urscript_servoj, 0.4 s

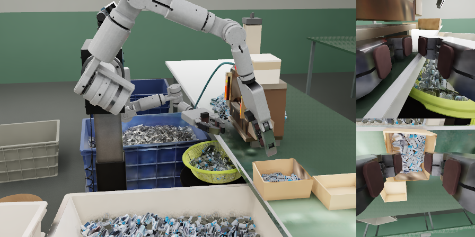R joints 56 83 -86 -78 -3 -48 -2, 592 -518 173, 34 8 -94, -1 100 8, 54. L joints -92 -94 88 -101 -78 73 76, 563 50 18, 37 -93 -6, -93 -37 -3, 23. Camera 84 -1769 769, 13 93 -34, 99 -14 0
servoj([0.9771, 1.4540, -1.5068, -1.3656, -0.0509, -0.8371, -0.0423]) # right
rq_move(119) # right
servoj([-1.6066, -1.6455, 1.5331, -1.7548, -1.3615, 1.2655, 1.3287]) # left
rq_move(197) # left

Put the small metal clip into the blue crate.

rq_move(123) # right
servoj([-1.6074, -1.6455, 1.5336, -1.7547, -1.3597, 1.2647, 1.3277]) # left
rq_move(208) # left
